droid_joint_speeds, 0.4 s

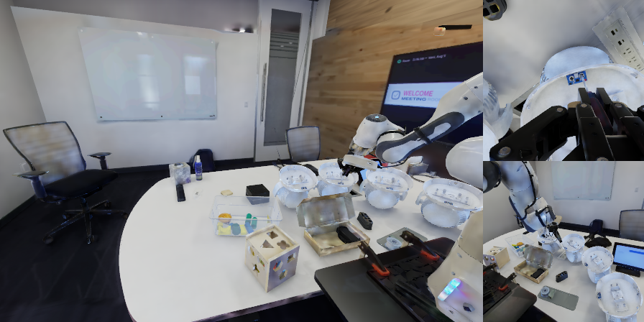R joints -80 45 60 -125 -90 149 84, 590 -185 250, 38 -16 -91, 63 77 13, 14. Camera -150 634 655, 89 -29 -35, -29 -96 3

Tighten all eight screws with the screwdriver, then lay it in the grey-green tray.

[0.01, 0.00, 0.00, 0.00, 0.01, -0.01, 1.95, 1.00]
